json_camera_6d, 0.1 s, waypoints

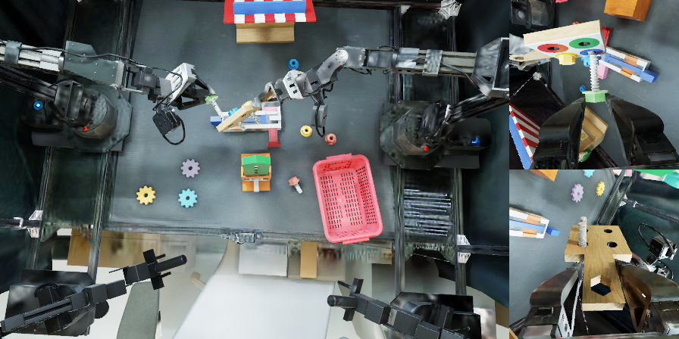R 11 -159 853, -79 36 49, -39 32 -86, 38. L -113 -180 881, 74 10 66, -64 38 67, 24. Camera 1048, 0 -18 -98
{"right": {"position": [0.011, -0.159, 0.853], "rotation": [0.465, 0.878, 0.112, -0.393, 0.318, -0.863], "gripper": 0.038}, "left": {"position": [-0.113, -0.180, 0.881], "rotation": [0.186, 0.920, -0.345, -0.643, 0.379, 0.665], "gripper": 0.024}}

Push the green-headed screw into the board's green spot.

{"right": {"position": [0.011, -0.159, 0.853], "rotation": [0.469, 0.876, 0.110, -0.389, 0.317, -0.865], "gripper": 0.020}, "left": {"position": [-0.104, -0.182, 0.871], "rotation": [0.175, 0.907, -0.383, -0.622, 0.404, 0.671], "gripper": 0.012}}
